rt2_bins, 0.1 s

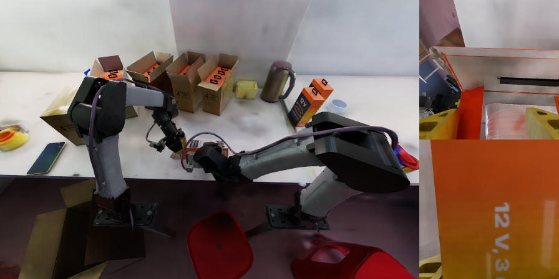R 233 19 67, 79 29 -53, 56 1 83, 49. L 238 121 71, -51 -53 -68, 79 2 -61, 53. Camera -105 5 579, 62 1 -78, 2 -100 0

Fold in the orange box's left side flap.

0 128 128 128 128 128 128 244 128 128 128 128 128 128 114
